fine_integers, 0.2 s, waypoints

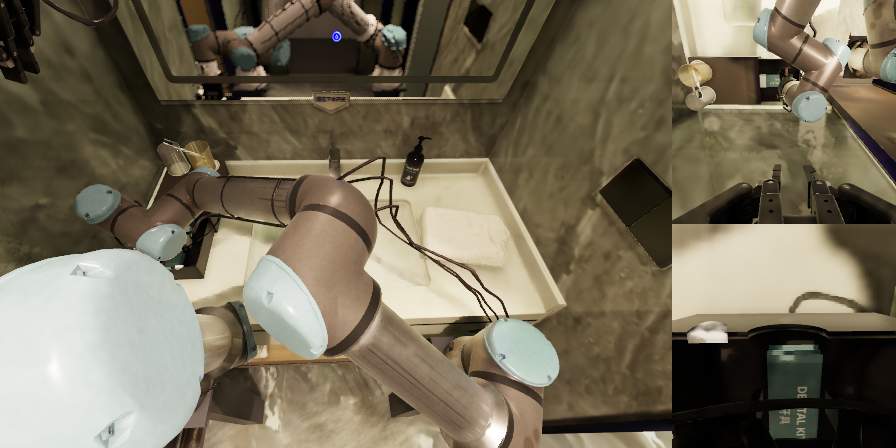R 345 431 30, 26 1 -97, -1 100 0, 64. L 319 418 551, 0 37 -93, -100 0 0, 24. Camera -113 4 751, 60 -5 -80, -5 -100 2
34485,43053,3011,-160,28801,59,6391,31944,41783,55085,-20142,20124,3882,2417

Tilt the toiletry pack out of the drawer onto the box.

34611,42951,2536,-165,28828,46,6360,31941,41788,55074,-20142,20121,3881,2416
